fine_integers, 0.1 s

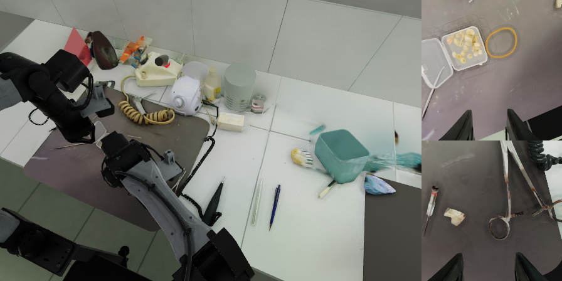R 224 108 53, 2 7 -100, -41 -91 -7, 41. L 286 310 142, 6 -4 -100, -46 -89 1, 27. Camera 101 -119 720, 45 18 -88, 38 -93 0
22367,10790,5286,-30035,6377,-83,4060,28587,31002,14225,30266,-7403,1010,2710

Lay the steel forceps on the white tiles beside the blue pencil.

22487,10095,3467,-30357,6723,75,4106,28576,30998,14221,30265,-7404,1002,2704
